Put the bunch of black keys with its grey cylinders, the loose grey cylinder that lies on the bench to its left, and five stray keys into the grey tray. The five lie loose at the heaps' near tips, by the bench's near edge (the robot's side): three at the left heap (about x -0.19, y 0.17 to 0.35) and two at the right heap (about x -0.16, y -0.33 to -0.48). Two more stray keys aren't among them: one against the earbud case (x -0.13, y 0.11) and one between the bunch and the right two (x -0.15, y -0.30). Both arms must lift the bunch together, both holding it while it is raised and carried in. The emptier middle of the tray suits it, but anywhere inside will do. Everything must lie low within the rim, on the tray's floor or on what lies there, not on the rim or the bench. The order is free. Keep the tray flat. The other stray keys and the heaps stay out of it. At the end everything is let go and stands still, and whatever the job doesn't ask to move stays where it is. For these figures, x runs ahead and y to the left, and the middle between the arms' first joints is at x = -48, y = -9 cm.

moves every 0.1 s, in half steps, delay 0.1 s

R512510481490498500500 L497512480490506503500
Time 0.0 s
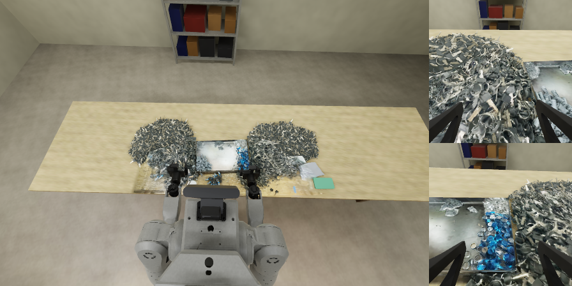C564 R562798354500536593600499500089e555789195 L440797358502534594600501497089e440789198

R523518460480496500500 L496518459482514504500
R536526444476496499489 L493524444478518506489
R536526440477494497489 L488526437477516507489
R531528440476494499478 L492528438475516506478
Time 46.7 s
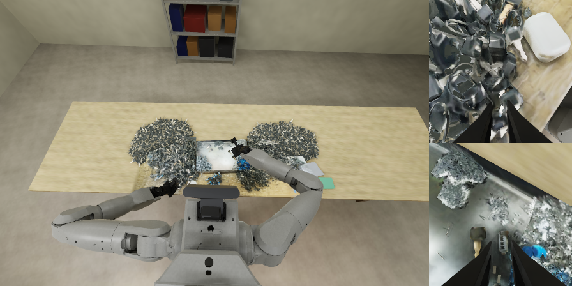C564 R541827396472584547585500552024e627741299 L434831325547580538561501421017e342718253

L506502499
L506502499500500500483
L506502499500500500483
L507502498498502499495
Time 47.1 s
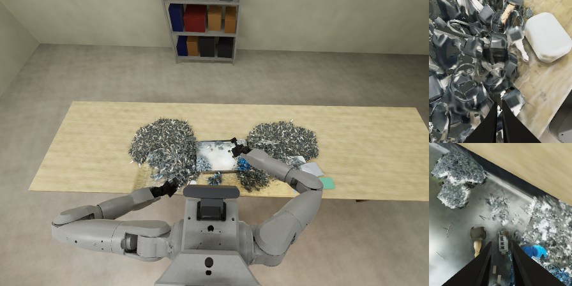C564 R541827396472584547585500552024e627741299 L434831325547579538562501421005e342718253

hold
hold
hold
hold
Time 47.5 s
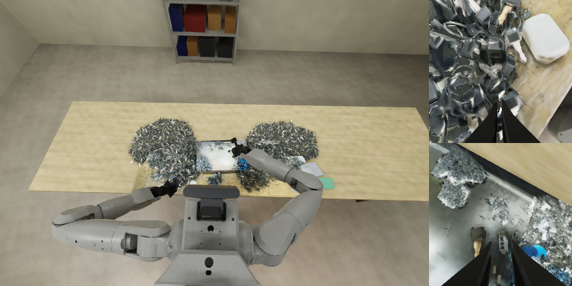C564 R541827396472584547585500552024e627741299 L435831325548579538561501421005e342718253

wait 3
L498478496
L496454495
L497432500
L496422512
L513432535
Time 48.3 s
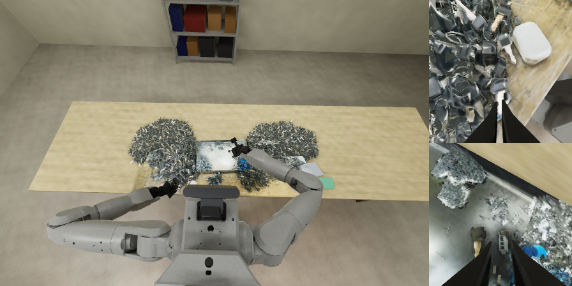C564 R541827396472584547585500552024e627741299 L435824323548580536561499420005e341714252

L531448544
L547470554503498500496
L557482557
L560492559501498498496
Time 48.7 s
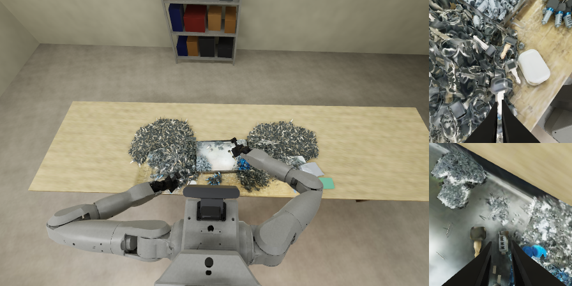C564 R541827396472584547585500552024e627741299 L441816330547581536561500421005e342715255

L556496561
L553496566
L554494564502498501496
L554494564e535568537
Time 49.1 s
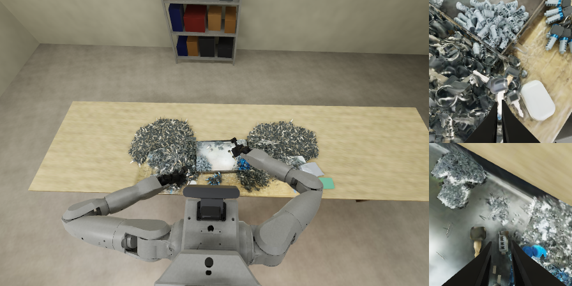C564 R541827396472584547585500552024e627741299 L451817341546581536562500421005e347727262

L555492563503496500496e538566536
L556498556
L555508543
L554498557
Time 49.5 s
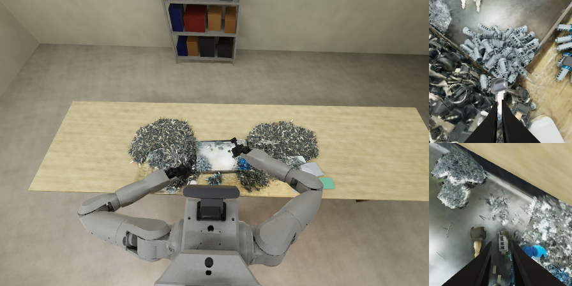C564 R541827396472584547585500552024e627741299 L462817352545581537563500423005e354739270

L554490567503498500496
L554490567
L555492563500498500496
L554494561
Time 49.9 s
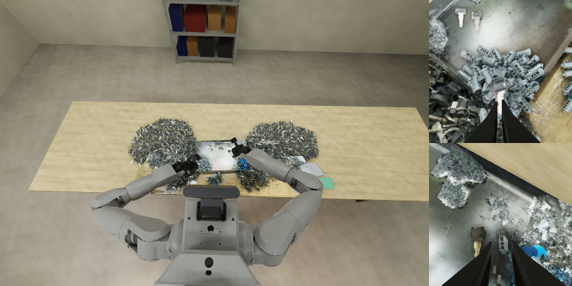C564 R541827396472584547585500552024e627741299 L472817362545582536564500423005e362748279

L551492565503496500496
L551492565
L554492561e548510562
L554494561500498500496e549502568
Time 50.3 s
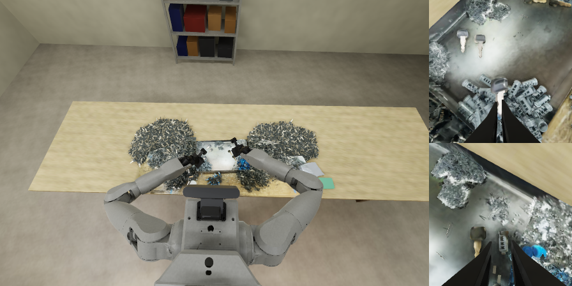C564 R541827396472584547585500552024e627741299 L482818372544582537565500424005e372755289

L552490567
L551492575504496501496
L551504562
L532508537e531492542
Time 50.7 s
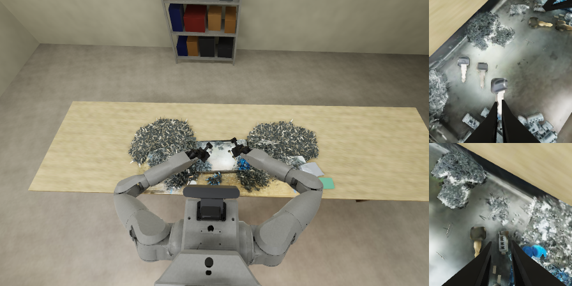C564 R541827396472584547585500552024e627741299 L492818384543582537566499425005e381756299

L519518525e519486535
L508522526
L503516542504494501496
L510514526
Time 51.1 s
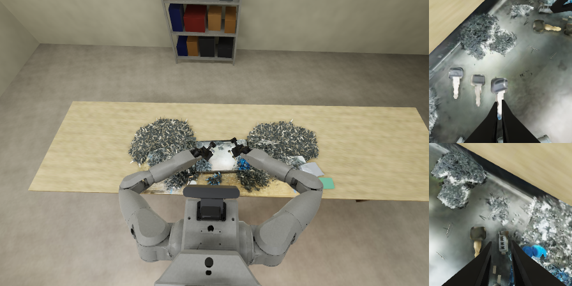C564 R541827396472584547585500552024e627741299 L496823388543583536566499425005e387757305

L510514513e511490519
L505514509e504484518
L498508516
L495498526506498499496
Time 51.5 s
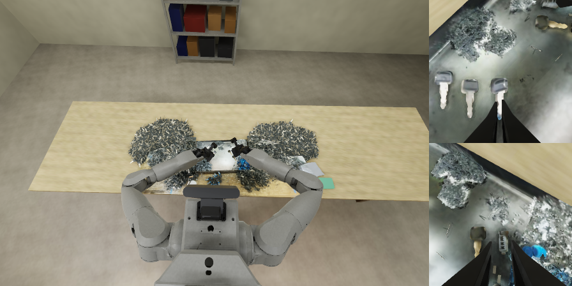C564 R541827396472584547585500552024e627741299 L499828388543583535566498425005e390756308

L501502518
L501510511
L500508507e503490512
L498502506502498501515e499488512
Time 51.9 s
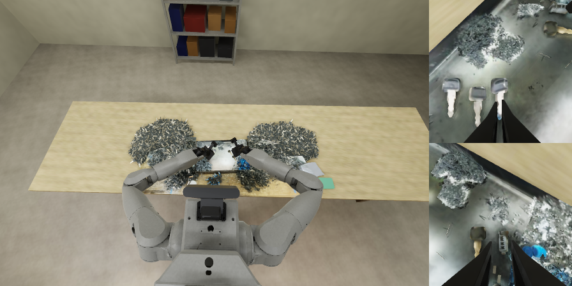C564 R541827396472584547585500552024e627741299 L499830390543582537566499425005e391756309

L494492511502498501515
L494492511503498500513
L495494506
L495496506
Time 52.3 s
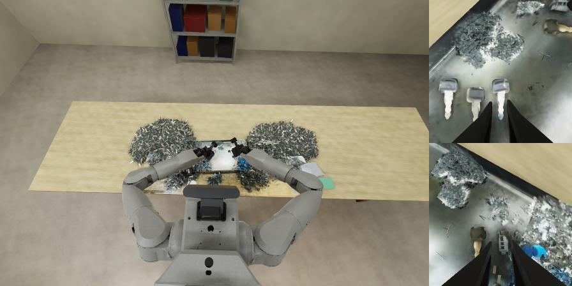C564 R541827396472584547585500552024e627741299 L499830391542582537566500425018e391755310

L496496505
L496498505
L496500502
hold
hold
